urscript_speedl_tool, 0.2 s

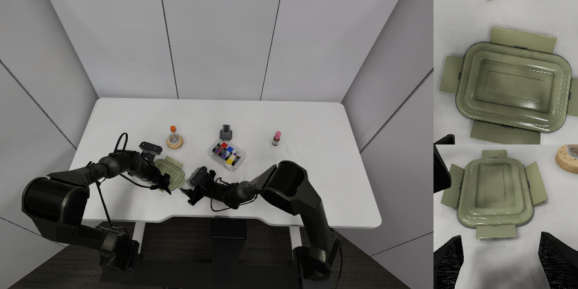R -103 870 411, -71 53 45, 53 0 85, 63. L -227 842 421, 13 96 23, 91 -3 -42, 99. Camera 910, 0 83 56, 100 0 0

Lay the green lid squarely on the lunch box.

speedl(in_tool([-0.001, 0.001, 0.003, 0.00, 0.00, 0.00]), a=5) # right
rq_move(93) # right
speedl(in_tool([-0.027, -0.012, 0.001, -0.02, -0.10, 0.19]), a=5) # left
rq_move(0) # left
